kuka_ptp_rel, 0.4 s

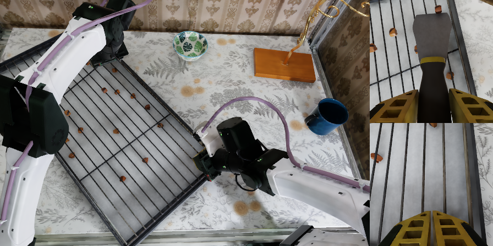R joints 31 81 30 -3 -14 -1, 249 -100 47, 36 51 -78, 65 -74 -18, 0. L joints -25 142 138 -68 -26 -46, 535 173 117, 42 31 -85, 51 -86 -6, 30. Camera -11 -5 727, 47 -8 -88, -3 -100 7

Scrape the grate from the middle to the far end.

R: PTP_REL {A1 -0.17, A2 0.05, A3 -0.08, A4 0.11, A5 -0.14, A6 -0.23}
L: PTP_REL {A1 2.75, A2 -2.95, A3 1.06, A4 1.03, A5 -0.01, A6 -0.56}
L: GRIP(0.0)
